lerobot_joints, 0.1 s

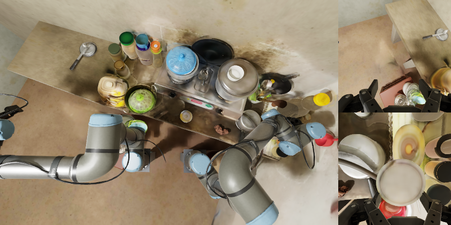R joints -144 -93 -110 -69 90 -31, 168 -667 160, 0 1 -100, -41 -91 -1, 84. L joints 0 -94 -81 -85 71 41, 223 763 399, 35 19 -92, 71 -70 13, 88. Camera 73 -14 1192, 23 0 -97, 2 -100 0
{"right_j1.pos": -144.3, "right_j2.pos": -93.4, "right_j3.pos": -110.0, "right_j4.pos": -68.5, "right_j5.pos": 90.2, "right_j6.pos": -30.7, "right_grip.pos": 95, "left_j1.pos": 0.1, "left_j2.pos": -93.6, "left_j3.pos": -80.7, "left_j4.pos": -84.5, "left_j5.pos": 71.4, "left_j6.pos": 40.7, "left_grip.pos": 100}

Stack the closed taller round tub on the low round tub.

{"right_j1.pos": -143.1, "right_j2.pos": -104.0, "right_j3.pos": -101.1, "right_j4.pos": -66.7, "right_j5.pos": 90.1, "right_j6.pos": -29.4, "right_grip.pos": 85, "left_j1.pos": 0.1, "left_j2.pos": -93.6, "left_j3.pos": -80.7, "left_j4.pos": -84.5, "left_j5.pos": 71.4, "left_j6.pos": 40.7, "left_grip.pos": 100}
